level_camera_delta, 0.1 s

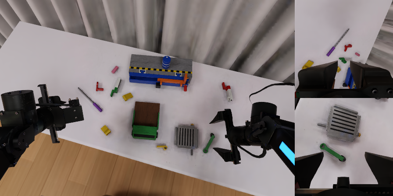R 234 679 144, -41 89 18, -9 -24 97, 83. L -265 586 217, 12 79 60, -9 -59 80, 23. Camera 763, 0 92 39, 100 0 0

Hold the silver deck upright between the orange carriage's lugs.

R483521501475520513501 L491477496514486494501
